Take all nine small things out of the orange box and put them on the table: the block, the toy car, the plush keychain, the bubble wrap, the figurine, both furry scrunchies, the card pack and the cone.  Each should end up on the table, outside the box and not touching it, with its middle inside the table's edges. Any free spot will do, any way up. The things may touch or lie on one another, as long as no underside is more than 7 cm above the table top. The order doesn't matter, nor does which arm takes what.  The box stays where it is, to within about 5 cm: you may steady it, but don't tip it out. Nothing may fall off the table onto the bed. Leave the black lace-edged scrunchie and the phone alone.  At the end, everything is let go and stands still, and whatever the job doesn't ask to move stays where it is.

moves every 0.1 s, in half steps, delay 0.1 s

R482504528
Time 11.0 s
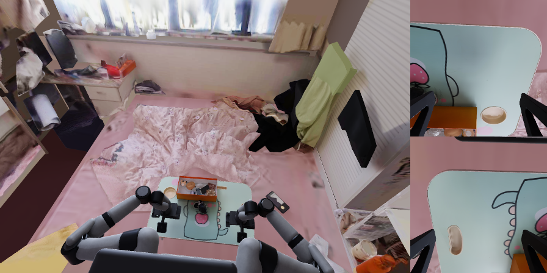C545 R548761353498600499400498507089e603704290 L460758364499600503400499507089e395697308

R465504559504502498500 L504500498
R440502595510502497490e453538584 L504500498
R429498616514504495490e444512603
R426494628516504495487
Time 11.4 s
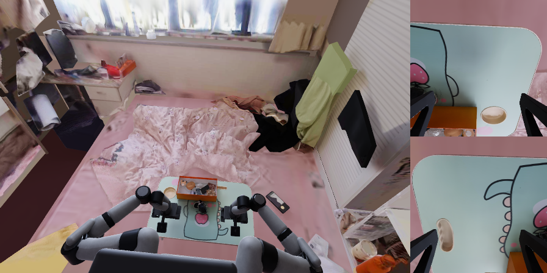C545 R541765363501600498400502507082e597711300 L460758364499600503400499507089e395697308

R424492631516504497492
R422498623514504495488e416504597
R417502615512504495492
R417498619514504495492
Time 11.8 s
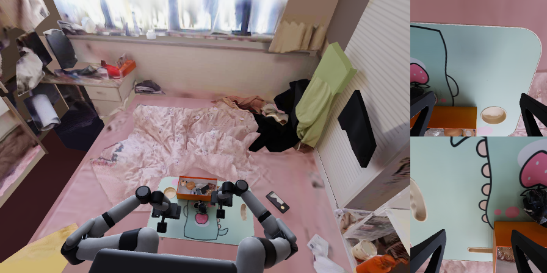C545 R528767387507600506401506511065e581713320 L460758364499600503400499507089e395697308

R417500617512502497500e393474585
R427508594508502499500e407460570
R446510577508500497500
R464520547506498500500
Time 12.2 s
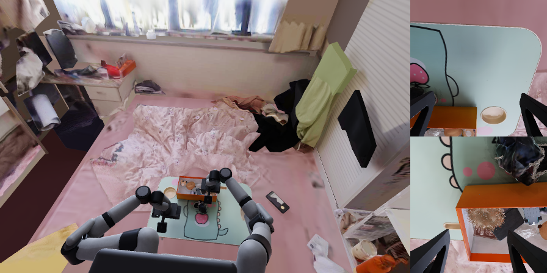C545 R515770409511599512402509516059e563710334 L460758364499600503400499507089e395697308

R478528520
R493520509e487486509
R502518504e497484506
R504504506
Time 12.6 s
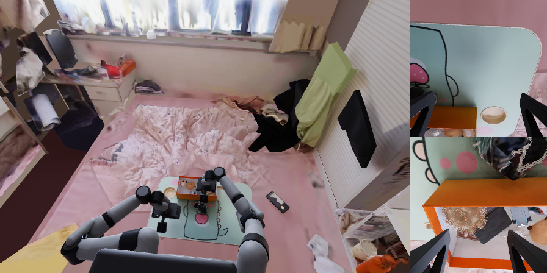C545 R510776412509599513401507514059e555709338 L460758364499600503400499507089e395697308

R503494510
R503494508
R502496506
R502496506
R501494508
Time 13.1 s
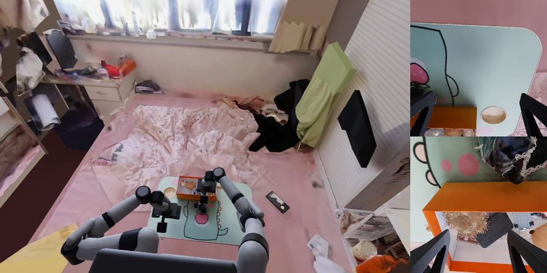C545 R511777412510599513401508513059e555708338 L460758364499600503400499507089e395697308

R500496506
R502498504
hold
hold
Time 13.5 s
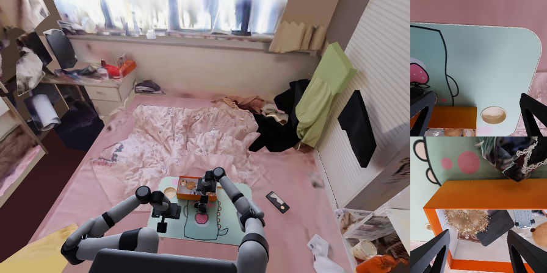C545 R511777412510599513401508514059e555708338 L460758364499600503400499507089e395697308

R512508505
R525518508498498498500
R522534502
R508542495
R491538493
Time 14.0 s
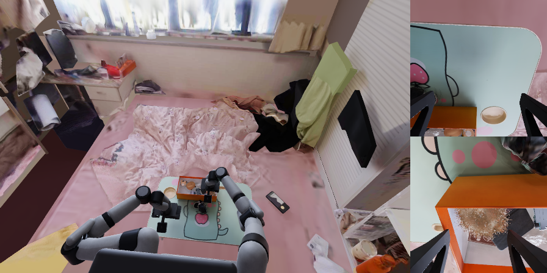C545 R516780415512598514402510515059e554707339 L460758364499600503400499507089e395697308

R497540488
R499528492
R497520492
R497512492498498500495
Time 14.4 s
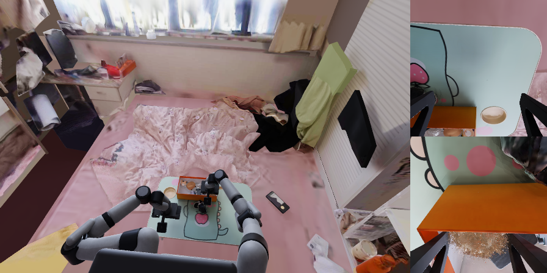C545 R516786414512598514402510514059e552709339 L460758364499600503400499507089e395697308

R497508492498500500495
R498504494498500500490
R496504494498498500490
R498504496500498500490
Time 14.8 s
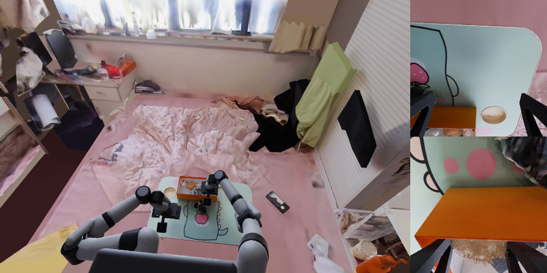C545 R516787414512598514402510514048e552710338 L460758364499600503400499507089e395697308

R498502496500500500490
R498502496498498500490
R496500498500498500490
R498500498500500500495
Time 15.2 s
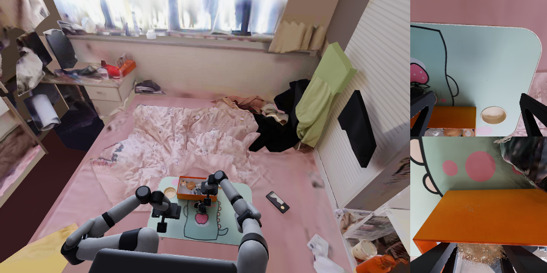C545 R516788413511598513401509514039e552710338 L460758364499600503400499507089e395697308

R500500500500500500495
R500498500500500500495
R500500500500500500505
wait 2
R496486504
R495472508
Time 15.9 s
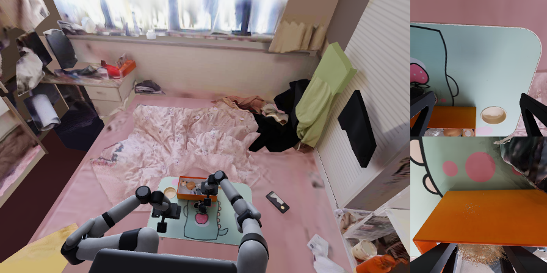C545 R516788413512598513401510514039e552709339 L460758364499600503400499507089e395697308

R491448513
R487424517
R498430500
R512450475
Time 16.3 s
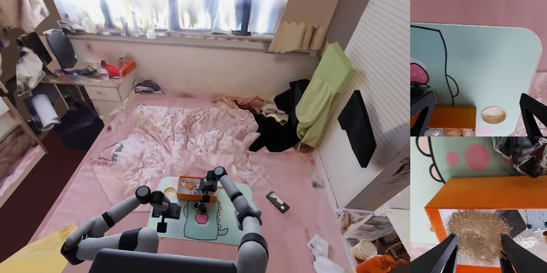C545 R513777415511599513401509514039e554707339 L460758364499600503400499507089e395697308

R547490434
R564518404
R569528392e613492433
R570524394e601474434
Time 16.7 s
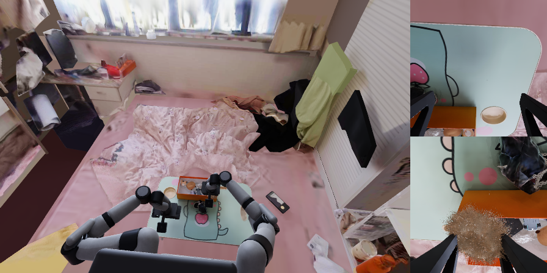C545 R518773401510598515401508513039e570708331 L460758364499600503400499507089e395697308

R550534424
R536550455
R518568476
R501572484
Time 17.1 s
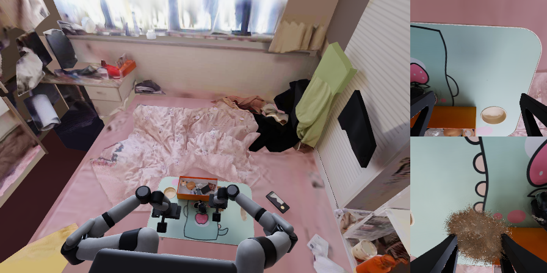C545 R527781388511598514401509514039e582707322 L460758364499600503400499507089e395697308

R500558498
R498544500
R494530500
R498524500
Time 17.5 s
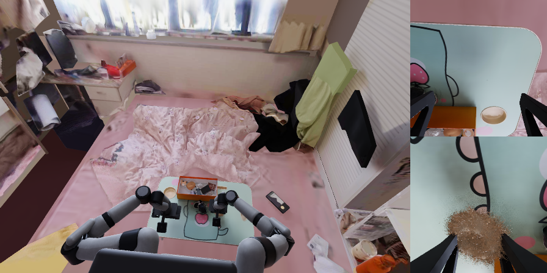C545 R528791387511598514401509514039e581712321 L460758364499600503400499507089e395697308

R500514498500500500527
R500508498500500500527
R500504500500500500517
R500504500
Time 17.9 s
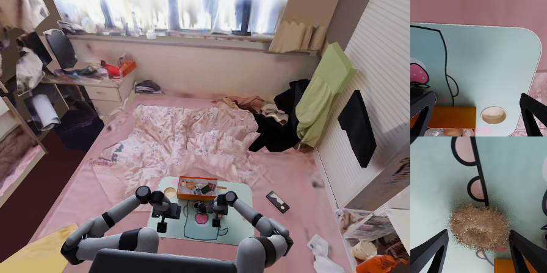C545 R528793387511598514401509514064e580713321 L460758364499600503400499507089e395697308

R500504500
R500504500
R502504500
hold
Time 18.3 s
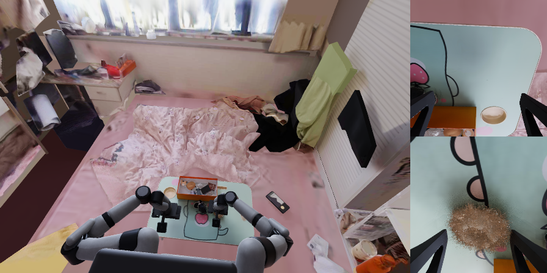C545 R528793387511598514401509514064e580713321 L460758364499600503400499507089e395697308

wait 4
R496466500
R492434501
R485400509502512504500
R492388523506528503500
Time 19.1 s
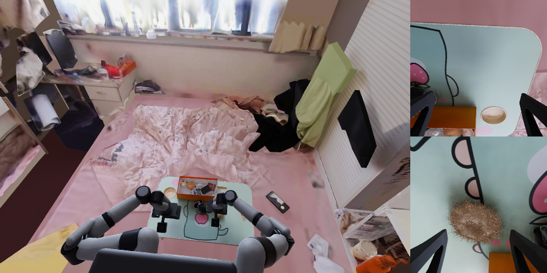C545 R525787386511599512402509515064e581711321 L460758364499600503400499507089e395697308

R487410541506544505495
R481428560509554509495
R470456579509564513492e465496533
R457476588507570515500e443504545
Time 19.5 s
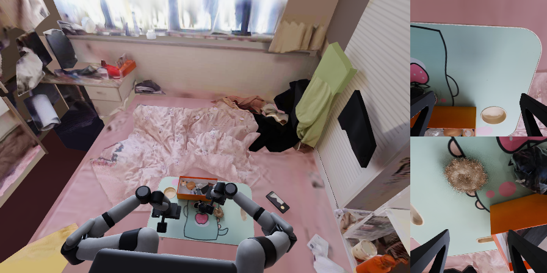C545 R523771396511598514412503548059e580707323 L460758364499600503400499507089e395697308

R458484600509574513494
R450484600509574515500
R453494590507558513500
R458510572505544512500e409492544
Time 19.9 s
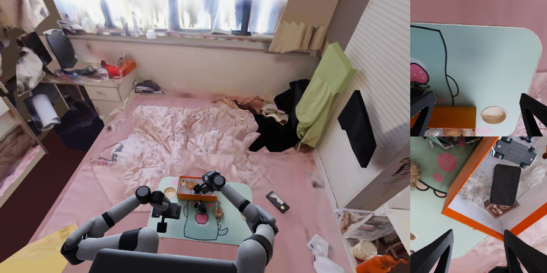C545 R516769416509598516449491586052e566710332 L460758364499600503400499507089e395697308

R467522543503526508500e438486529
R480518526502510504500
R483514509
R492514503
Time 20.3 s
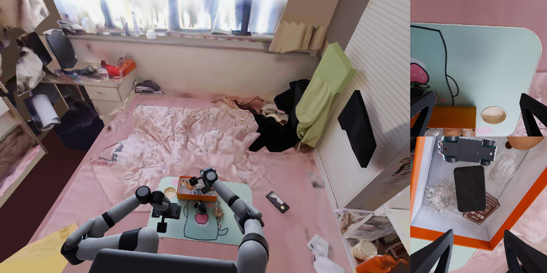C545 R512773424509598516465487593052e554710337 L460758364499600503400499507089e395697308

R496508500
hold
hold
R498496502
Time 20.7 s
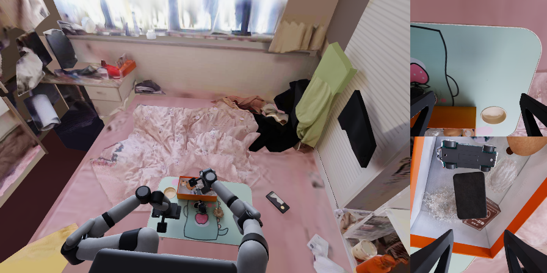C545 R511775424508598516465488593052e552710338 L460758364499600503400499507089e395697308

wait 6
R494524495498502498500
R487548489
R487558487498502500500
R493556491
R498544494
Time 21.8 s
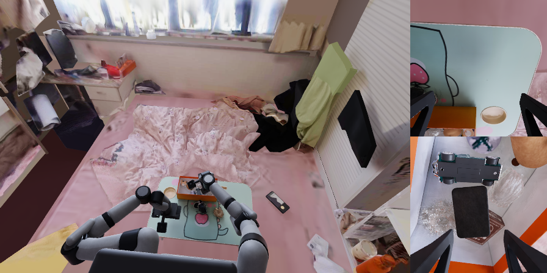C545 R509783423508598515466488593052e549712337 L460758364499600503400499507089e395697308

R496532496
R496522498
R498518500
R500512498500502500495
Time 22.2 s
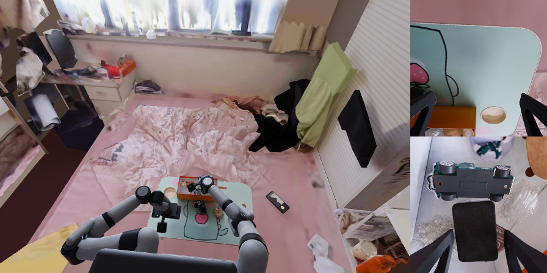C545 R509789423508598515466488593052e547714337 L460758364499600503400499507089e395697308

R500504498500502498495
R500502498500500498490
R500502498500500500490
R504502498500500500490
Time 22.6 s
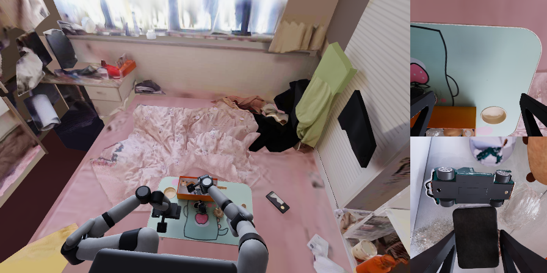C545 R508790423508598515466488593041e546714337 L460758364499600503400499507089e395697308

R502502498500500500490
R500502498500500500490
R500500500500500500490
R500500500500500500495
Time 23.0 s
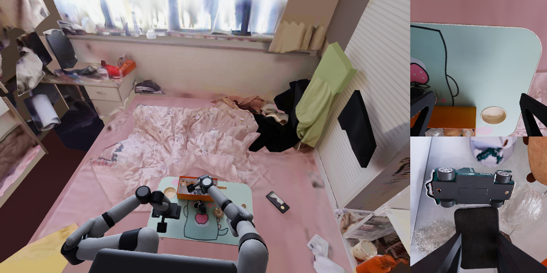C545 R508790423508598515466488593032e546714337 L460758364499600503400499507089e395697308

R500500500500500500495
R500500500500500500495
R500500500500500500505
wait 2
R500482500
R500466502
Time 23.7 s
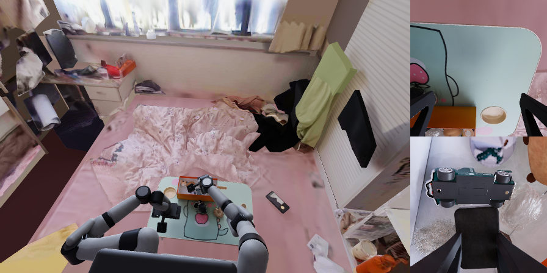C545 R508789423508598515466488593032e546714337 L460758364499600503400499507089e395697308

R510438499
R520414500
R542416493498500506500
R557432479495500514500
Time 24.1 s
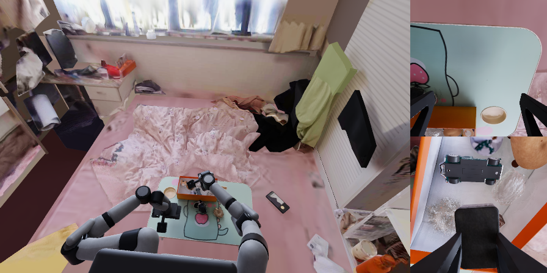C545 R509777422506599516465488593031e554712336 L460758364499600503400499507089e395697308

R585466461488502525500
R604488451484504531500e610488449
R608516443483502534500e602494442
R600528448485500535500
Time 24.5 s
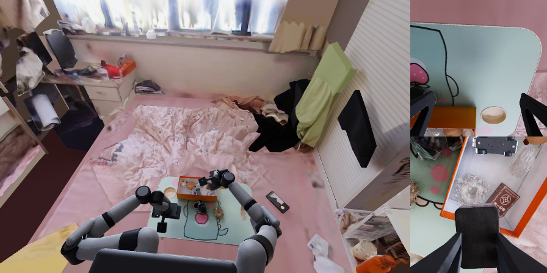C545 R524769414486599508468488594031e572710329 L460758364499600503400499507089e395697308

R579548457487502533500
R561566461486500529500
R538582471488500523500
R521586482491502519500
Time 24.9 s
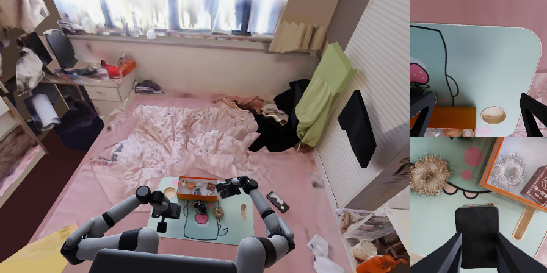C545 R539779406465594499470490595031e581713321 L460758364499600503400499507089e395697308

R503566494495500512500
R492546499
R492528505
R497518508
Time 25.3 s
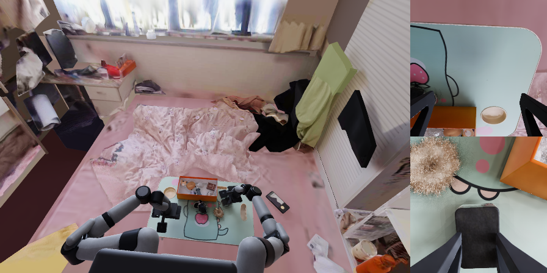C545 R540792403458590494471492595031e578719320 L460758364499600503400499507089e395697308

R500510504502500500524
R500504502502500498524
R502500502502500498515
hold
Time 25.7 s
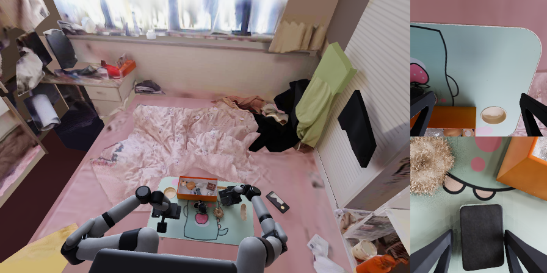C545 R540794404458591496471491595053e577719321 L460758364499600503400499507089e395697308

hold
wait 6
R502464498
R502430494
R502404494503510492500
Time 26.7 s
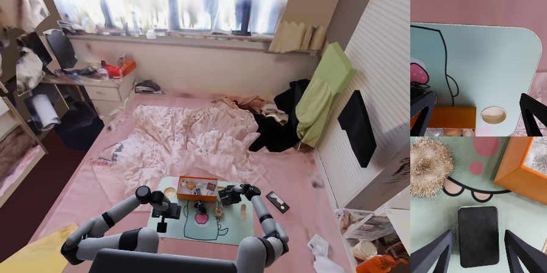C545 R539789404458591497471490595054e579718320 L460758364499600503400499507089e395697308

R504394500509522481500
R481414516512530475500
R467436537516538473500
R437464561521546466495
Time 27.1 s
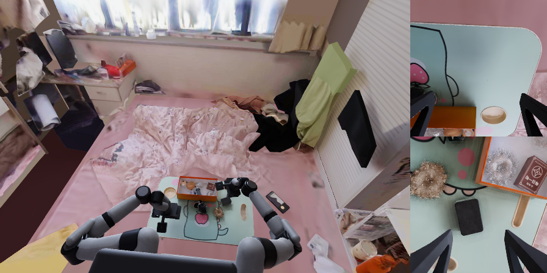C545 R538770407472596510488486598054e584711319 L460758364499600503400499507089e395697308

R406476578525550462495
R400492576519540468500
R414498573516532477500
R450514548511520487500
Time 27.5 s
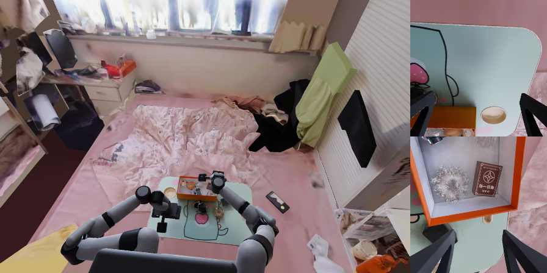C545 R523769421503596528514472595049e566711332 L460758364499600503400499507089e395697308

R470528523503510494500
R491532507
R500532500
R502516500
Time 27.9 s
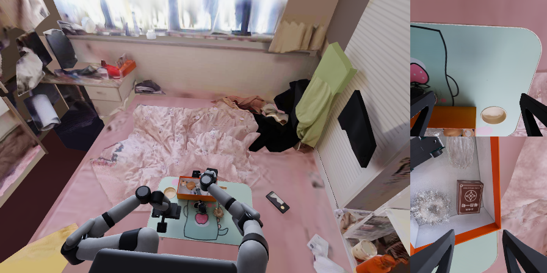C545 R518772427510594532519467592049e553711337 L460758364499600503400499507089e395697308

R504508500
hold
hold
R502504500
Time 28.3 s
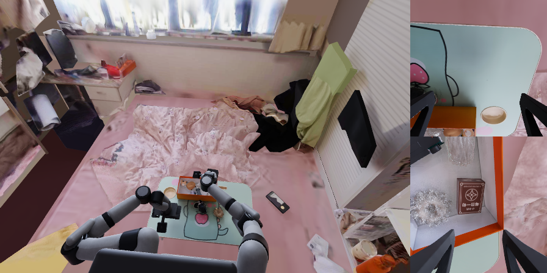C545 R518773427511594531519467592049e553712337 L460758364499600503400499507089e395697308

R502504498
hold
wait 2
R500524504
R499548508500502500500
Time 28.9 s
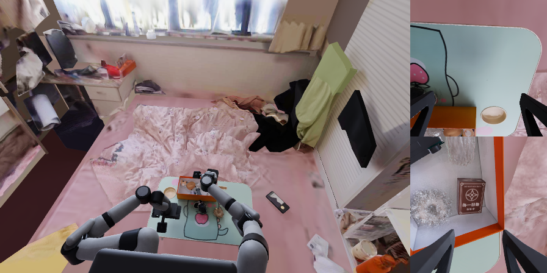C545 R518774427511594531520467592049e552712337 L460758364499600503400499507089e395697308

R498566504
R492570503
R492554505
R492542503
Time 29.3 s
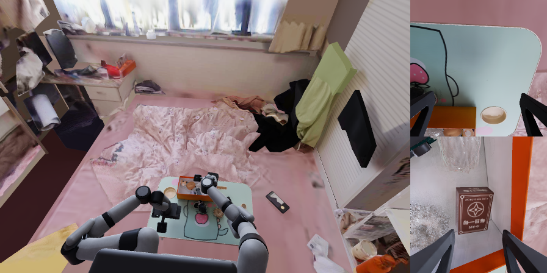C545 R519786428512594531521467592049e547716336 L460758364499600503400499507089e395697308

R492528505
R494524502
R496518500
R496516500
